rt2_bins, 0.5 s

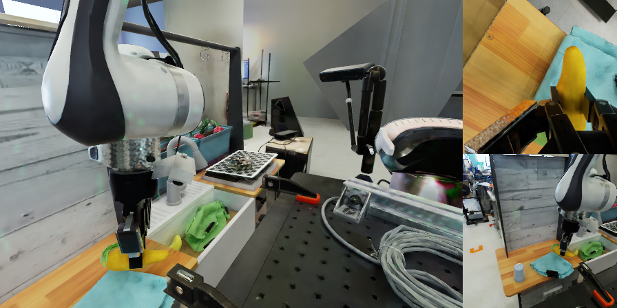R 527 63 73, -5 14 -99, -65 75 14, 24. Camera 220 266 373, 47 -83 -31, -87 -50 0

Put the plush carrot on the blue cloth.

0 125 148 114 129 128 136 255
